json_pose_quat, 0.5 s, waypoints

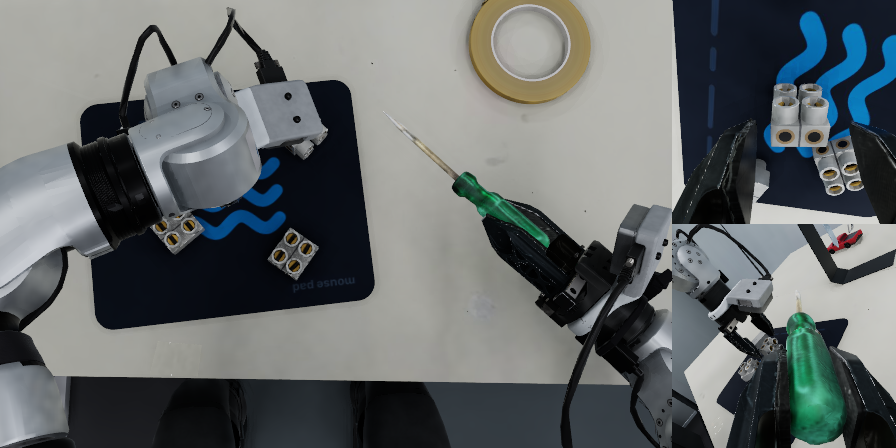R 231 -154 120, 69 72 -7, 54 -58 -61, 23. L 290 80 43, -1 1 -100, -94 -34 1, 52. Camera 143 4 728, 14 -4 -99, -1 -100 4
{"right": {"position": [0.231, -0.154, 0.120], "rotation": [0.456, -0.729, -0.056, -0.507], "gripper": 0.023}, "left": {"position": [0.290, 0.080, 0.043], "rotation": [0.000, 0.818, -0.575, -0.007], "gripper": 0.052}}

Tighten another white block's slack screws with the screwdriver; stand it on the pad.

{"right": {"rotation": [0.456, -0.729, -0.055, -0.508], "gripper": 0.000}, "left": {"position": [0.291, 0.081, 0.027], "rotation": [-0.001, 0.819, -0.574, -0.006]}}
